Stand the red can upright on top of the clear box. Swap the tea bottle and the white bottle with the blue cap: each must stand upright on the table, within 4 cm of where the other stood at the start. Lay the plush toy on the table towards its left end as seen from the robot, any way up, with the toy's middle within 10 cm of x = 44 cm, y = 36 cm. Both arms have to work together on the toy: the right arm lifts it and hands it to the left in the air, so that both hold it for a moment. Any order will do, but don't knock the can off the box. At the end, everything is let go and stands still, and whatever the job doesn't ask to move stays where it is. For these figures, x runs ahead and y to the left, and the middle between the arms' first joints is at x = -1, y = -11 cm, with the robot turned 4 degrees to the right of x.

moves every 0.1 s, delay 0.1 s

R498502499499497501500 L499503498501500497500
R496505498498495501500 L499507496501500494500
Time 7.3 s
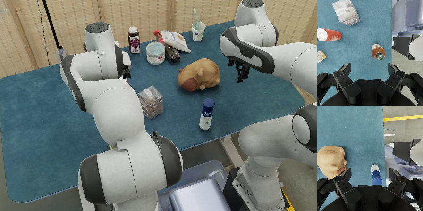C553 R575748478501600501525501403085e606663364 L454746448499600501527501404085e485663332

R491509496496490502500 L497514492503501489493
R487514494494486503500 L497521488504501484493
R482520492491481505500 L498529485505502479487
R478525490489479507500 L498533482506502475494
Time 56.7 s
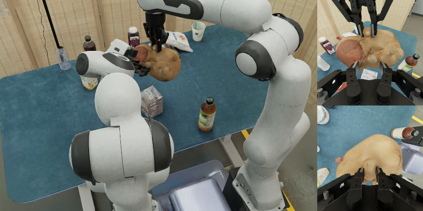C553 R497733499501598479562483423024e576661424 L485741483551563558577497436049e480659342

R501502499 L509498501
R501502499 L509500502
R501502499 L508500502499498498500
L509502504
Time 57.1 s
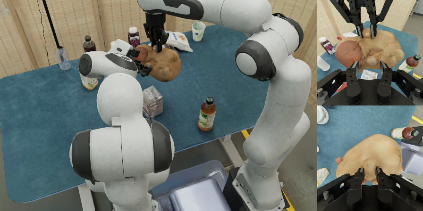C553 R497733499502598479562482424024e576661424 L486741483551563559577497437049e480659342

L509503505
L508503506
L508504507
L508505508
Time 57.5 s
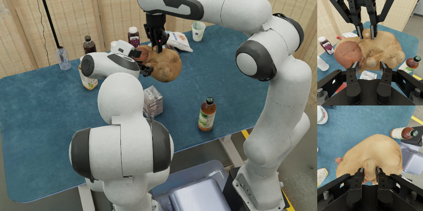C553 R498733499502598479562482424024e576661424 L488742484551563559578496438049e480658343

L508504508
L508503510
L508503511
L508502511
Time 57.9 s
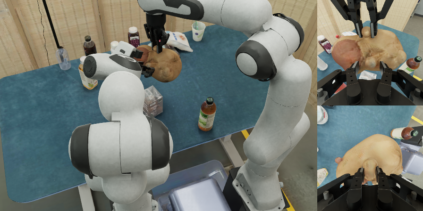C553 R498734499502598479562482423024e576661423 L489744485550563559578495438049e479658344

L509503511
R498499500 L510504512
R498498499 L500500500500500500500
R498498499 L500500500
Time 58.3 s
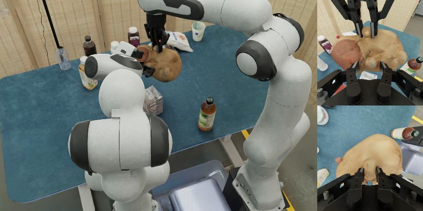C553 R498734500501598479562483423023e576661424 L489745486550563560579496438049e479657346

R498498498
R499498498
R499498498
R499498498 L501499499500500500460
R499498498 L501499499500500500460
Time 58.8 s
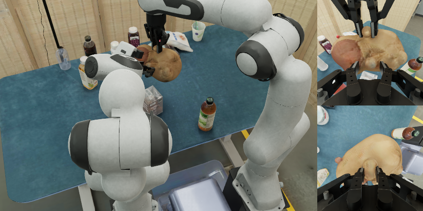C553 R498734500501598480562483423023e576661423 L489745486550563560579496439048e479657346

R499498498 L501499499500500500460
R499498495 L502499499500501500467
R500498494 L501499499500501500475
R500498494 L501499499500501500477
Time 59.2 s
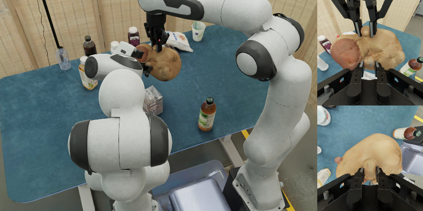C553 R497734501500598481561485423023e576661424 L489745486550563560579496439023e479657346

R500498494 L502499499500501500478
R501498494 L502499499500501500478
R501498494 L502499499
R500498494
R500498495
R500498495
R500498495
R500498495
R500498495
R500498495
R500498495
R500498495
R500498495
R500498495
R500498495498499499527
R500498495498499499527
R500498495498499499527
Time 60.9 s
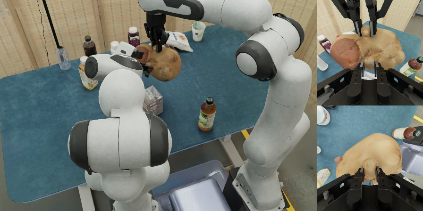C553 R498734500501598480562483423032e576661423 L489745485550563560579496439022e479657346

R499498498499500499519 L501497500
R500500503500500500507 L500496501
R500502507 L500496501
R501503508 L499496501
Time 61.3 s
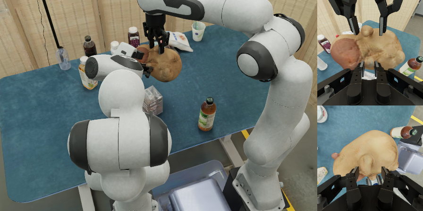C553 R497732497502598479562482424051e577660423 L489746485550563559579496439022e479657346

R501504508 L500496501
R501504508 L500496501
R501504508 L500496501
R501504508 L500496501
R501504508 L499496501
R500495509 L499496501
R500487511 L499496501
R495475513500499500500 L500497501
R491466515500497500500 L500497501
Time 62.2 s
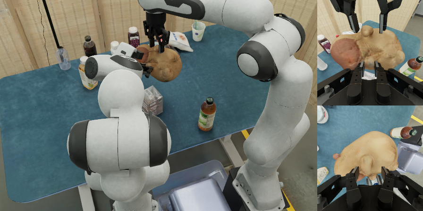C553 R498729498501598479562483424051e576660423 L489746485550563559579495439022e478657346

R484475515502489502505 L500497501
R478488515503482503505 L500497501
R472504513504476503508 L492497498
R469513511504474503500 L484497495
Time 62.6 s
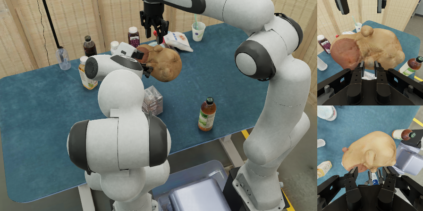C553 R493722500499598481572487432056e575661425 L489745485550563559579496438022e478657346

R468516512505473502507 L472497489500501499490
R468516514506473502500 L463496483
R476513514507479501500 L468496483
R479511514507481500500 L466495479
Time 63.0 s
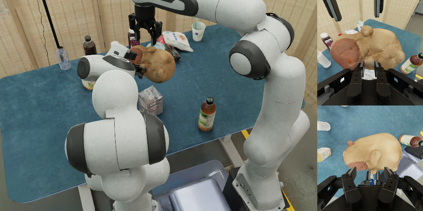C553 R485725499499598482587492451063e571664427 L479746484550563559579496438022e477657345

R481510514507482500500 L466496476501501498490
R481509514507481500500 L463497473501502498490
R485508514506485499500 L473497477501502498490
R484509514506485499508 L472497477501502498490
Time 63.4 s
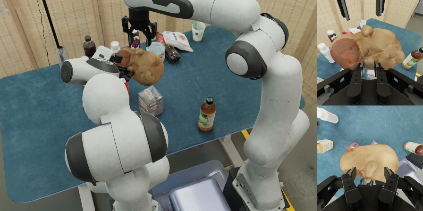C553 R480727500499599484593495465063e569665429 L468745479551563559578495438022e477658343

R482510514507484500508 L471497477
R480511514507482500507 L465497475501502498490
R484509513507486500500 L473496480
R484510513507485499500 L471495480501501497490
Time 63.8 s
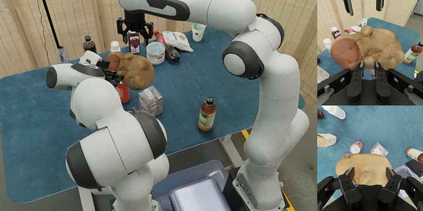C553 R476729500499599487597498478071e567666430 L458746474552562559578495437022e477658342

R484510513507483499500 L469494480
R482511513507481500500 L463494479500502498490
R485510513506485499500 L471495484
R485511513506485499508 L469496484
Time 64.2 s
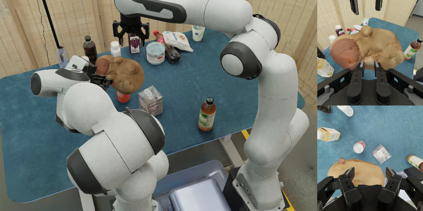C553 R472731501499599489600500492071e565668431 L448745468552561560578495437022e477659341

R485512513507484499508 L467499484500502498490
R483513513507482500508 L461501482499503498490
R486511512507486499500 L468502487499503498490
R486512512506485499500 L465503487498502498490
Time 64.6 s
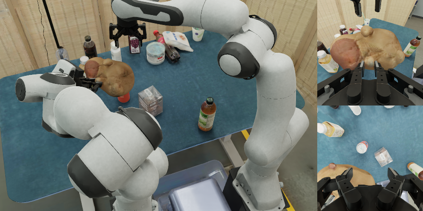C553 R469733501499600492600501505079e564669432 L438744463553560560577495437022e476658342

R486513512507483499500 L464503487498503498490
R485514512507481499500 L459503484498503497490
R487512512506485499500 L467503487498503498490
R485517511506487499506 L465503486498503498490
